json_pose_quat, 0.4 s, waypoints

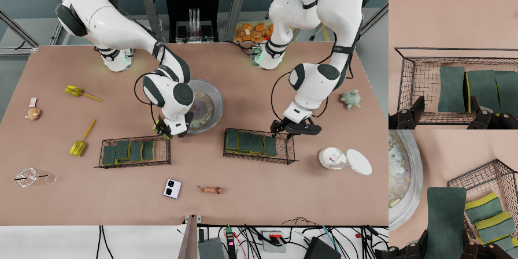R 543 -144 182, -5 -36 -93, 94 -33 8, 50. L 597 435 171, 34 -6 -94, -12 -99 2, 68. Camera 829 25 931, -34 -1 -94, 0 100 -1
{"right": {"position": [0.543, -0.144, 0.182], "rotation": [0.137, 0.805, 0.564, -0.124], "gripper": 0.050}, "left": {"position": [0.597, 0.435, 0.171], "rotation": [0.020, 0.983, -0.056, 0.173], "gripper": 0.068}}

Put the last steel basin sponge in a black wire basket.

{"right": {"position": [0.579, -0.194, 0.157], "rotation": [0.049, 0.960, 0.271, 0.046], "gripper": 0.010}, "left": {"position": [0.590, 0.438, 0.172], "rotation": [0.012, 0.983, -0.059, 0.174]}}
